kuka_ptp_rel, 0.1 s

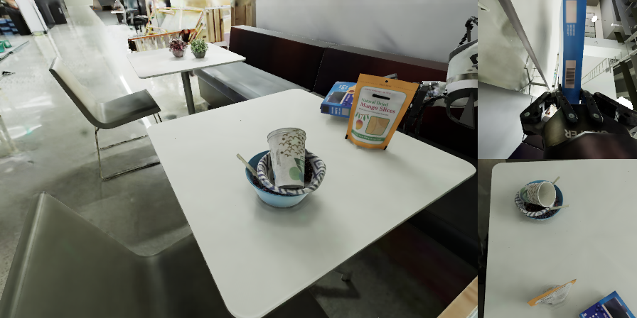R joints -62 81 21 -54 68 101 -48, 660 -409 74, 78 62 -8, -1 13 99, 39. Camera 121 441 422, 71 -37 -60, -48 -88 -4

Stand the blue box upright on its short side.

PTP_REL {A1 0.79, A2 -0.60, A3 0.43, A4 0.51, A5 -0.52, A6 -0.15, A7 -2.63}
GRIP(0.1)
